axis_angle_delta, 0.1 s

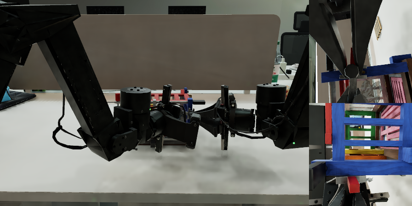R 390 -88 96, 38 92 -7, 2 -9 -100, 11. L 403 -53 99, 77 -63 -8, 0 13 -99, 8. Camera -228 17 343, 95 0 -32, 0 -100 0

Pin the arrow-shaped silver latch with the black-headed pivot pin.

right position: 0.2 0.0 0.1; rotation: -0.10 -0.73 -0.67 0.5; gripper: 0.0
left position: 0.0 0.0 0.0; rotation: -0.03 -0.11 0.99 0.3; gripper: 0.0
